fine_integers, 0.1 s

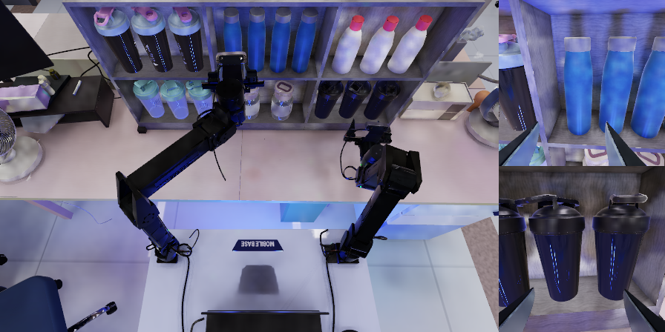R 457 -415 139, 99 -11 7, -11 -99 0, 87. L 444 76 425, 100 5 0, 5 -100 0, 61. Camera -162 25 952, 47 1 -88, 0 -100 -1
45700,-41508,13929,20886,-1132,22377,8661,44367,7608,42490,-21954,-537,-21987,6116

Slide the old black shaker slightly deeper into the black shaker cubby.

46172,-44807,12107,21300,-1425,21745,8740,44370,7617,42466,-21959,-533,-21982,6210
